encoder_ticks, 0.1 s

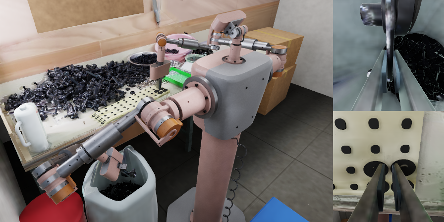R joints -6 95 17 -55 71 97 52, 539 -45 43, 10 2 -99, 8 -100 -1, 9. L joints -104 -23 153 -113 -80 49 110, 277 390 -223, -15 -50 -86, -65 70 -29, 6. Camera -487 752 740, 63 -53 -56, -64 -77 0
1979,3126,2242,1420,2850,3149,2642,9,861,1781,3788,761,1137,2605,3305,6

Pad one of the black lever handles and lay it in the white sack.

1979,3126,2242,1420,2850,3149,2642,9,923,1720,3772,788,1282,2612,3435,0
